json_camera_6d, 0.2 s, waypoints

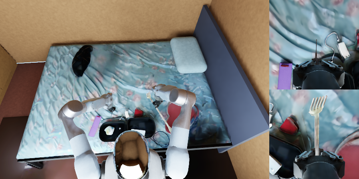R 199 164 1473, 1 55 84, 89 -38 24, 12. L -210 211 1505, 3 45 89, 98 14 -11, 5. Camera 1471, -1 -54 -84
{"right": {"position": [0.199, 0.164, 1.473], "rotation": [-0.452, -0.745, 0.491, 0.892, -0.381, 0.242], "gripper": 0.012}, "left": {"position": [-0.210, 0.211, 1.505], "rotation": [0.175, -0.881, 0.439, 0.984, 0.143, -0.106], "gripper": 0.005}}

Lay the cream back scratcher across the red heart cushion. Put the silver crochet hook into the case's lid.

{"right": {"position": [0.229, 0.158, 1.476], "rotation": [-0.415, -0.761, 0.498, 0.909, -0.359, 0.210], "gripper": 0.000}, "left": {"position": [-0.201, 0.231, 1.491], "rotation": [0.237, -0.869, 0.434, 0.971, 0.194, -0.141], "gripper": 0.000}}
